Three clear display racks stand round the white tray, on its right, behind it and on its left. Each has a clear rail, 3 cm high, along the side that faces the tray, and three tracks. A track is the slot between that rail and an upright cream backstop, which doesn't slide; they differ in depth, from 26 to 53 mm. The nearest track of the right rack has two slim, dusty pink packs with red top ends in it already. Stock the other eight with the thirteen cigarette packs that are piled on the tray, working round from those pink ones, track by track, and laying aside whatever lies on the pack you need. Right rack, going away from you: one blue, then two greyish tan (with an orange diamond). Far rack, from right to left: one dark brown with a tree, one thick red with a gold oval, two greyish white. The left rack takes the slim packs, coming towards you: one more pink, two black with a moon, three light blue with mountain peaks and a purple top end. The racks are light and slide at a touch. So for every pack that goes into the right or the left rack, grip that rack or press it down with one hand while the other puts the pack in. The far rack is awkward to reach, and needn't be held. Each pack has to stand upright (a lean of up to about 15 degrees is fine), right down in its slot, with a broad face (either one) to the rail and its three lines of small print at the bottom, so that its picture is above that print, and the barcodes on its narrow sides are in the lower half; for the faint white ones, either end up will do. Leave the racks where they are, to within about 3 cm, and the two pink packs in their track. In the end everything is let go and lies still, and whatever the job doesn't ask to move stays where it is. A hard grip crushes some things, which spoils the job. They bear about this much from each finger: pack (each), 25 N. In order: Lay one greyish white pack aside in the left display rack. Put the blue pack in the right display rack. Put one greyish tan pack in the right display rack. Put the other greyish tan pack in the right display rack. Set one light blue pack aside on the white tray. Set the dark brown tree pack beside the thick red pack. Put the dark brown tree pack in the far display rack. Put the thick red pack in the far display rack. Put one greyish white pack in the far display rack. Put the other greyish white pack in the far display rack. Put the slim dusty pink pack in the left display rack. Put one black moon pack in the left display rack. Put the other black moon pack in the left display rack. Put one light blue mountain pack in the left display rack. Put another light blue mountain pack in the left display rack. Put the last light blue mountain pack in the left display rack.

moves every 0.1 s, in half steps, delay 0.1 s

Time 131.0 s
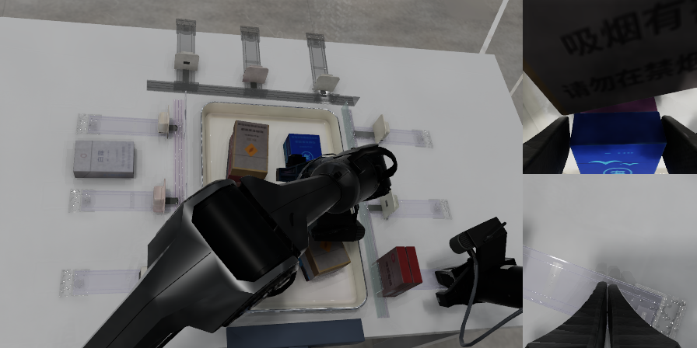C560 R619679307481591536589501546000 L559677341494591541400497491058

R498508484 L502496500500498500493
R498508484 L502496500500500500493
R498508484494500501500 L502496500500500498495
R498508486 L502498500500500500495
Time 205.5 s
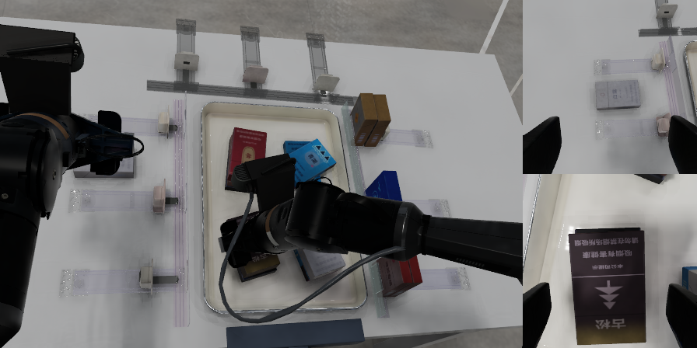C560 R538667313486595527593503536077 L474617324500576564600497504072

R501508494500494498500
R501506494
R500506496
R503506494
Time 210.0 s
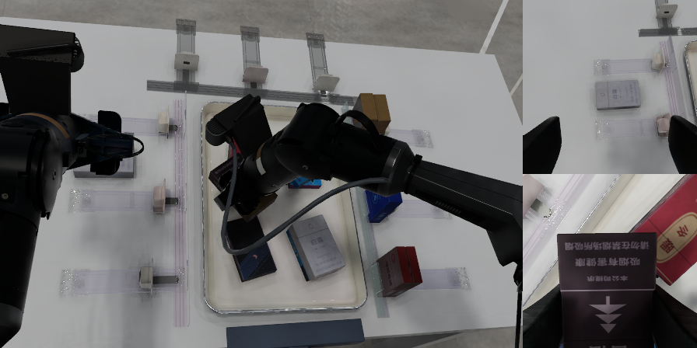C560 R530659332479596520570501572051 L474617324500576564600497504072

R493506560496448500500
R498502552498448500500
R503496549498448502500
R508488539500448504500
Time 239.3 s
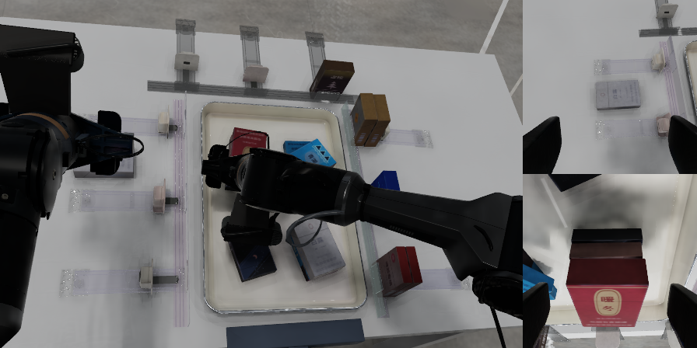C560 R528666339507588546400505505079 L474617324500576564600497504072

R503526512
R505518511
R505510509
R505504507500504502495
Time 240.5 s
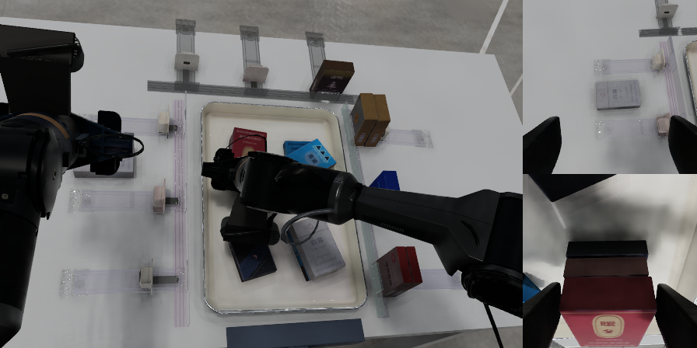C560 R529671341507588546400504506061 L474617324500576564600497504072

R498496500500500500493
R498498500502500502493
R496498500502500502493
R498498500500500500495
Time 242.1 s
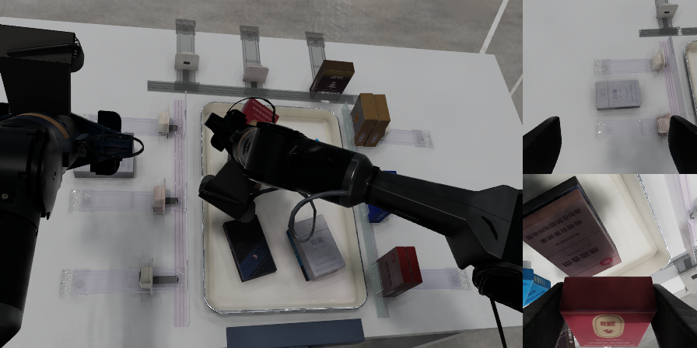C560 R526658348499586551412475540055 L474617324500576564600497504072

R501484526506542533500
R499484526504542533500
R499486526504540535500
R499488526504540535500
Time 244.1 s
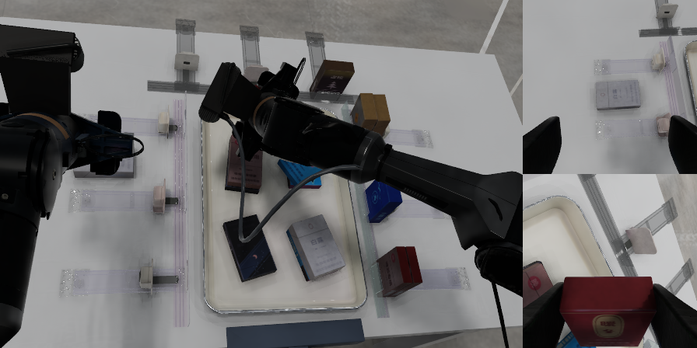C560 R534651365491575566535441572055 L474617324500576564600497504072

R512488517504538539500
R512488517502536538500
R512488517502536538500
R510488517502536538500
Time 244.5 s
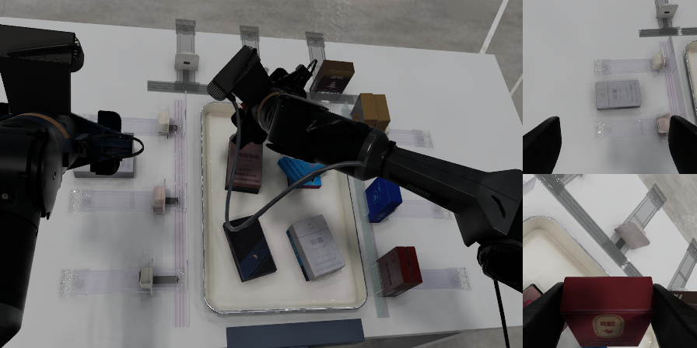C560 R536650367491572569561449561055 L474617324500576564600497504072

R510488517504536539500
R510488517504536539500
R512488517504534539500
R512488517502534538500
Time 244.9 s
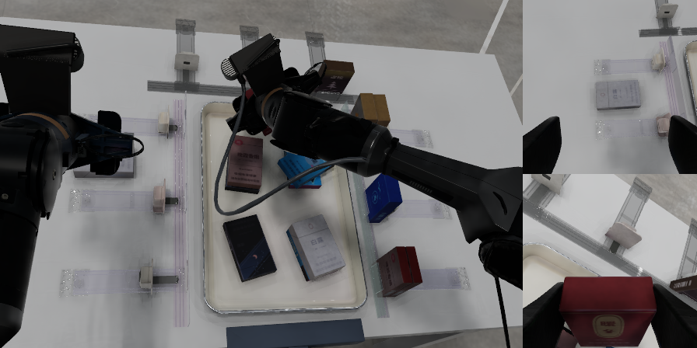C560 R538650369491569572581463546055 L474617324500576564600497504072

R512488517502534538500
R512488515502534538500
R510488515504534539500
R510488515504534539500
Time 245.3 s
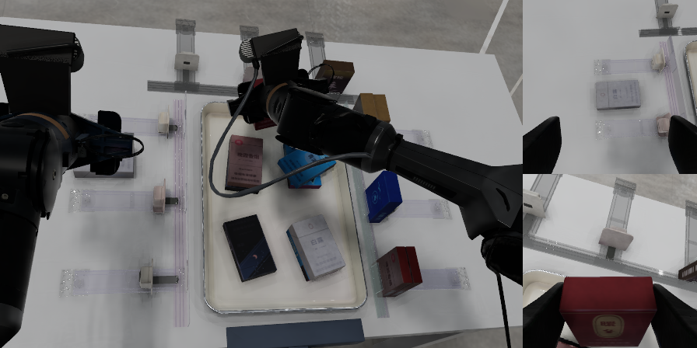C560 R539649371491567574594481528055 L474617324500576564600497504072

R510488515502534538500
R509490511501522526500
R507492509502512514500
R504492504501504506500
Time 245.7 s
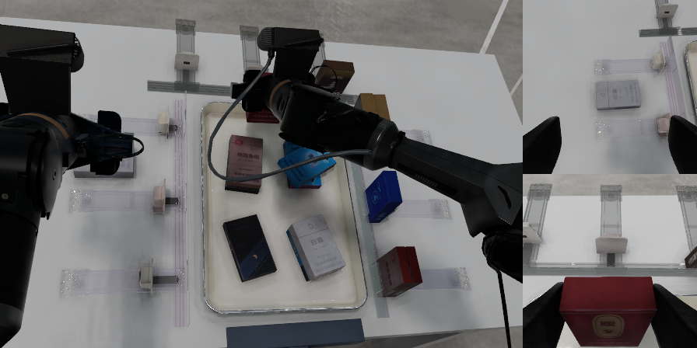C560 R541649372492565576599499512055 L474617324500576564600497504072

R504492502
R504494502
R504494502
R502494502
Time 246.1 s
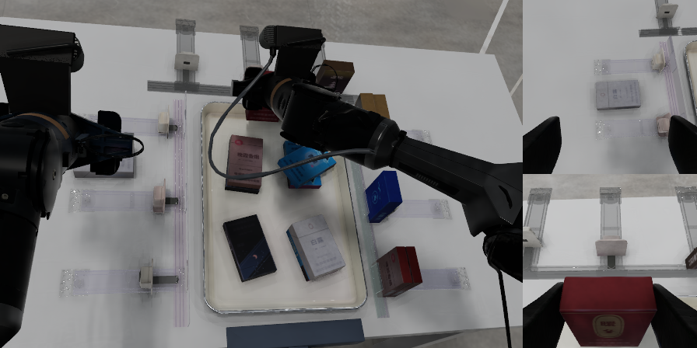C560 R541649372492564576599500511055 L474617324500576564600497504072

hold
hold
hold
R502500514508500499500
R505500529514502500500
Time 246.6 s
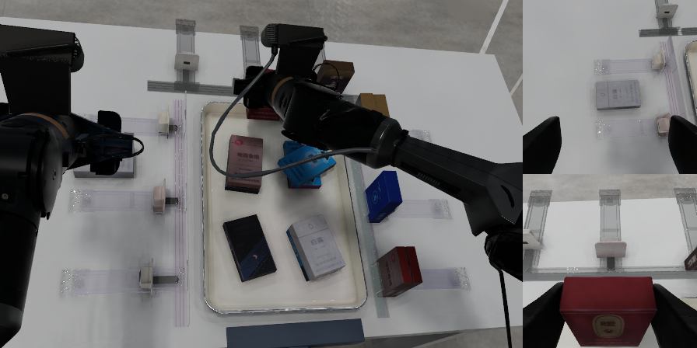C560 R541648373492564577599500511055 L474617324500576564600497504072

R505500545524504499500
R504506557528504497500
R499512560530502499500
R495512560532500500500
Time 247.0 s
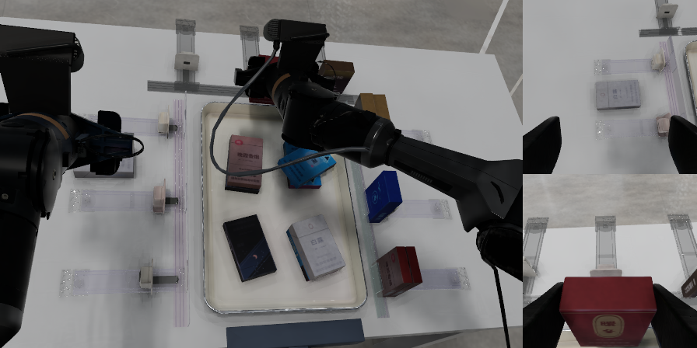C560 R542647379493553584600499509055 L474617324500576564600497504072

R490506551528498501500
R487504543524496503500
R487512541514496502500
R489522541504498500500
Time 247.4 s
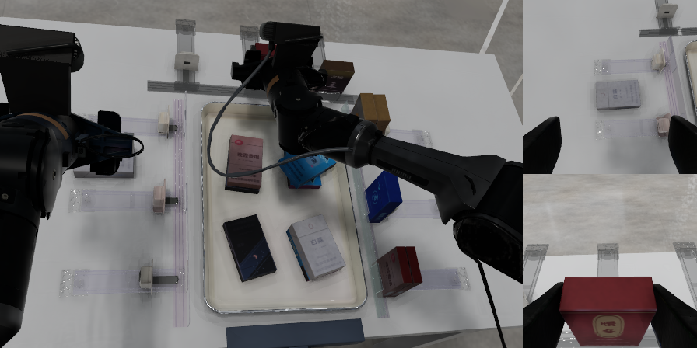C560 R541649387490541591599499511055 L474617324500576564600497504072

R495522530
R498528520
R499534512496500498500
R497532508
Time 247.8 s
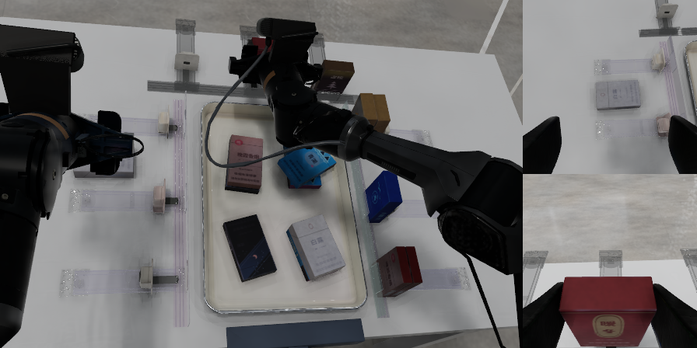C560 R540652392490540591599500512055 L474617324500576564600497504072

R498530504496500500500
R498524502
R498524500496502500500
R498524500
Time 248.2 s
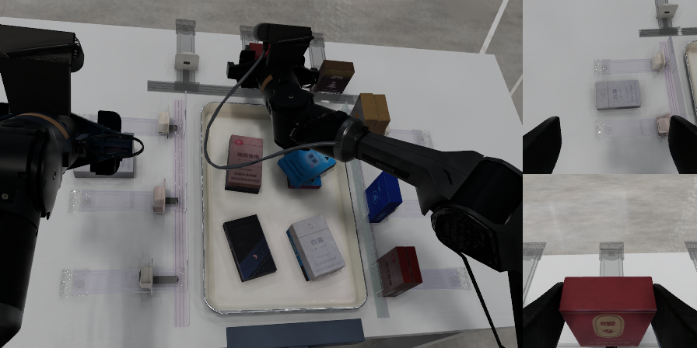C560 R540655392489542590599499512055 L474617324500576564600497504072

R498526500494502499500
R498526502
R498520502
R500514502
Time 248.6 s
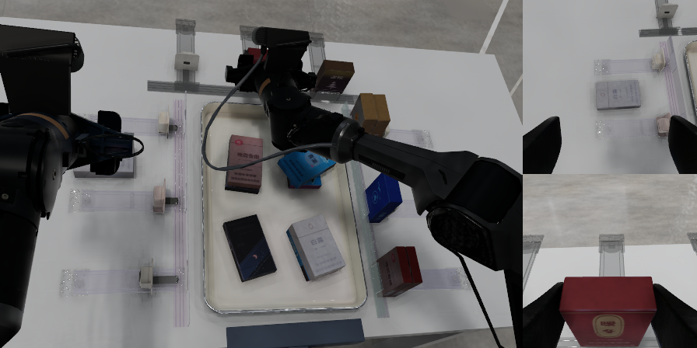C560 R539658392490544589599500512055 L474617324500576564600497504072

R500510502
R500508502
R500508502
R500508502
R502508500
R502504500
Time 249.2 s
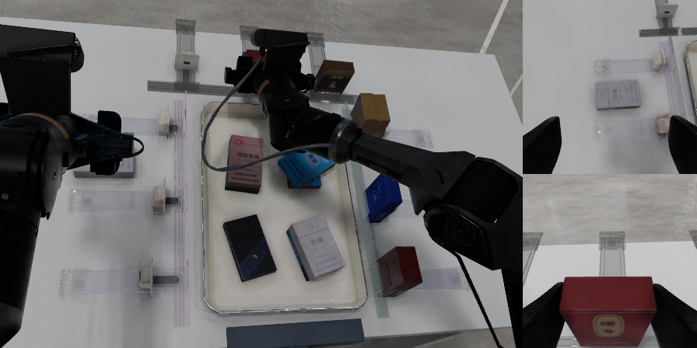C560 R539660392490544589599500512055 L474617324500576564600497504072

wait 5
R500504500
R500508500
R500508500500500498529
R500506500500500498529
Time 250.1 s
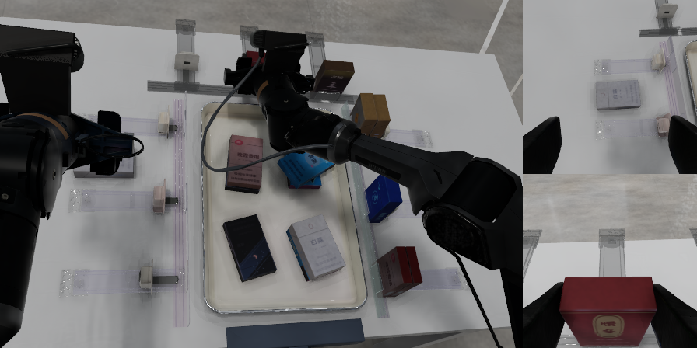C560 R539660392490545589599500511060 L474617324500576564600497504072

R500504500500500498517
hold
hold
hold
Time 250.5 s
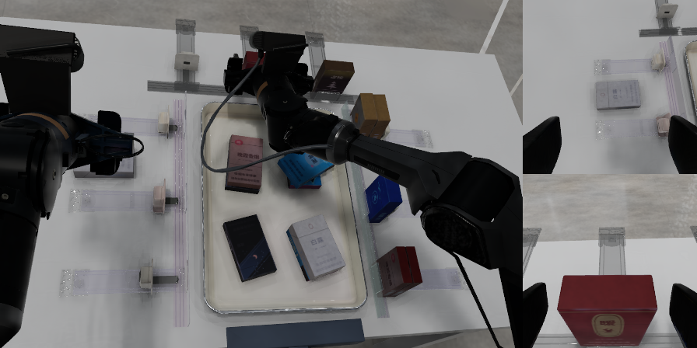C560 R539661392490545589599500511082 L474617324500576564600497504072

hold
R502486480
R502470460
R510454443494500501500
R508440430491498505500
R508440430489498505500
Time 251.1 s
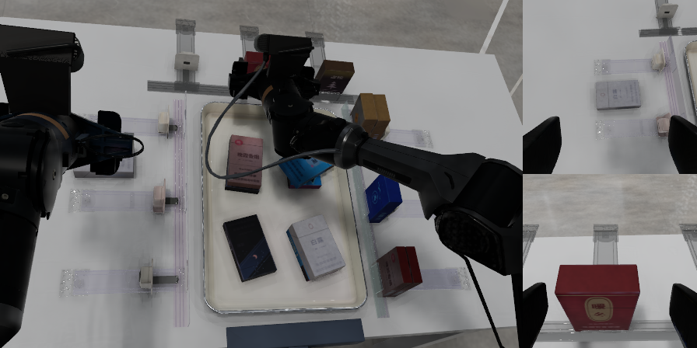C560 R541657387491546588599499511082 L474617324500576564600497504072

R514448429483498504500 L514512502494502499506
R520454426477496504500 L526524501490504497506
R523456420475494505500 L536534502484506496500
R515470441481496504500 L528532501486504496500
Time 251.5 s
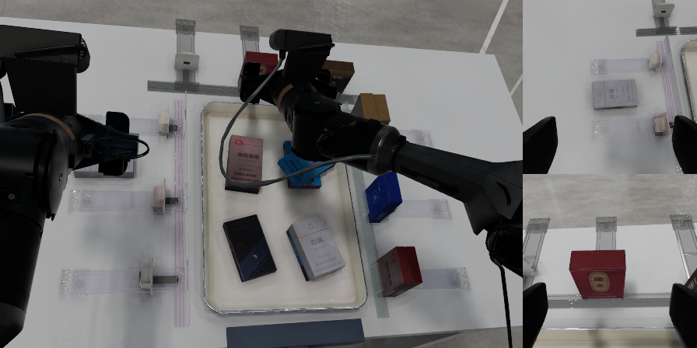C560 R544648376489553584599502511082 L476617324501577564600496503077

R516470443481494506500 L538540502480504496500
R523468438479492508500 L552550502474506495500
R532460427477490507500 L566558501468506494500
R520468448483492508500 L548540501478504498500
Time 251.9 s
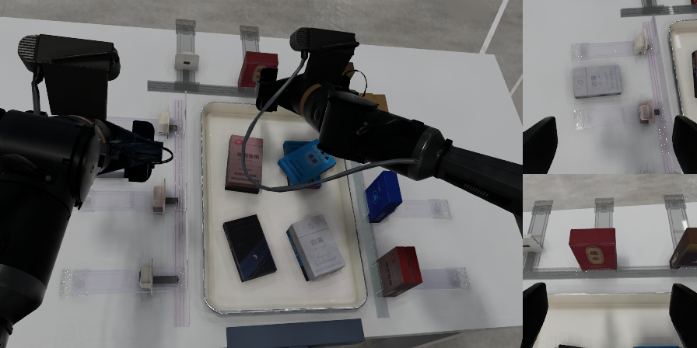C560 R548642367486562577599506513082 L483624324506583555600493500077

R525470453485490506495 L550534504478502496500
R536470452485490506495 L560536505476502495500
R548462447483490508493 L574544504472502495500
R537468460487492509494 L558536503478502496500
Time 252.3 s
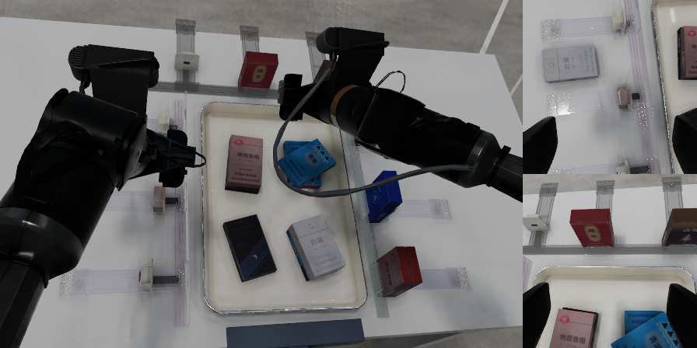C560 R553636359481568571598510516077 L493631324509589544600491498077

R542470466491492507500 L558534501478500496500
R552472468491494505500 L566534501476500495500
R564468465491494505500 L580538501473498493500
R547472473495494506500 L563532499476498495500
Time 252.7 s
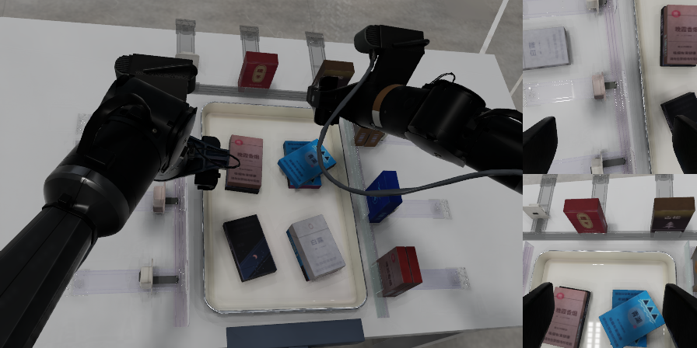C560 R561630354477571566597515519073 L503637325511594534599489499077

R553476476496496504500 L565530497477496493500
R561480479 L573532498477494493500
R573478478 L585536497473492491500
R556484482 L567530495479492494500
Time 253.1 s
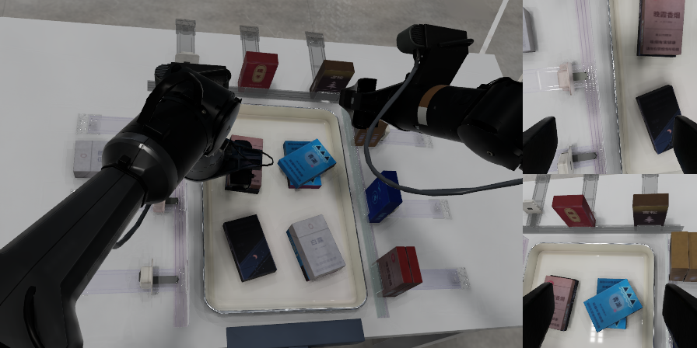C560 R571625350475572564597516519073 L513642325513596523599486502077

R556486482498498500500 L567528493479490494500
R565488481498498498500 L573530494478488496500
R577488478 L585534495477486493500
R556490482 L565528493482490496500
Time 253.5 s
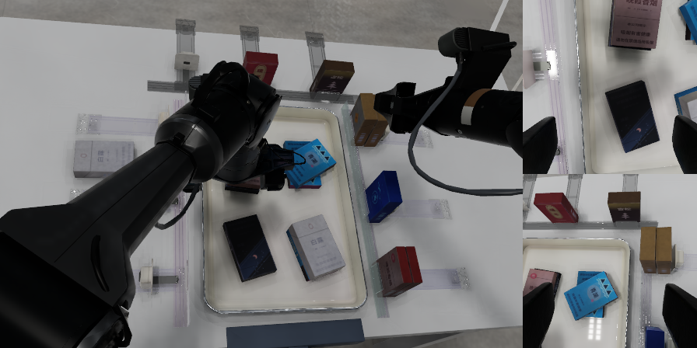C560 R582623348476573564597515519073 L524647326515598514598484509077

R557492480500498498500 L565530491482488498500
R563494479502500496500 L571532492482484498500
R575494474503500494500 L583536491482482498500
R557496480 L566528489484486498500
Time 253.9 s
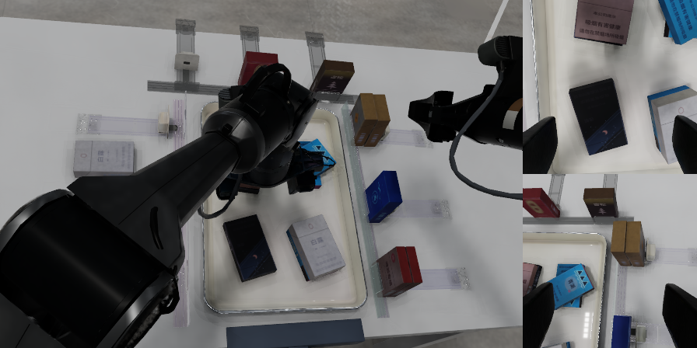C560 R593621345478574564597513519073 L535652326516598508597483517077

R555498478500500496500 L564532487486484500500
R561500473501500494500 L568536488486480502500
R568500469501502494500 L574540486485478504500
R553500474 L560534485487482505500
